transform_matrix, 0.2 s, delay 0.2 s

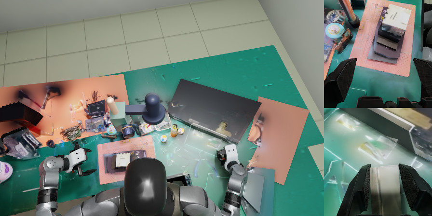R 206 -325 39, 73 14 -67, 18 -98 -1, 37. L 163 246 136, 23 -65 -72, -94 -35 2, 81. Camera -19 -32 1066, 40 -2 -91, -3 -100 1
right matrix: 0.659 0.181 0.730 0.206 0.113 -0.983 0.141 -0.325 0.744 -0.010 -0.668 0.039; gripper: 0.037
left matrix: 0.261 -0.937 0.230 0.163 -0.674 -0.348 -0.652 0.246 0.691 0.015 -0.722 0.136; gripper: 0.081

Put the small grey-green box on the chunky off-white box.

right matrix: 0.655 0.182 0.733 0.206 0.115 -0.983 0.142 -0.327 0.747 -0.009 -0.665 0.042; gripper: 0.012
left matrix: 0.262 -0.938 0.229 0.163 -0.673 -0.348 -0.653 0.246 0.692 0.016 -0.722 0.136; gripper: 0.082
